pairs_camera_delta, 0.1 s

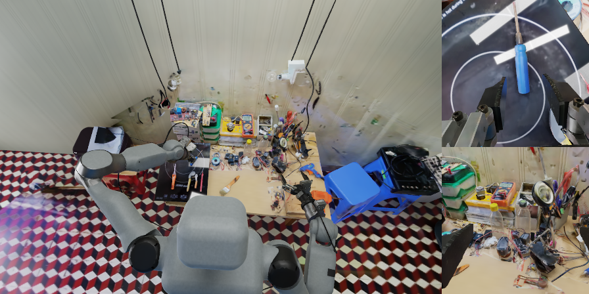R 342 128 1116, -19 -65 73, 98 -14 13, 100. L -173 72 1356, 15 22 96, 81 52 -25, 36. Camera 1337, 0 -53 -85

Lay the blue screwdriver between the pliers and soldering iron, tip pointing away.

L: position x=+0 y=-2 z=-1 rotation rx=+0.1 ry=-0.1 rz=+0.0 grip=+1
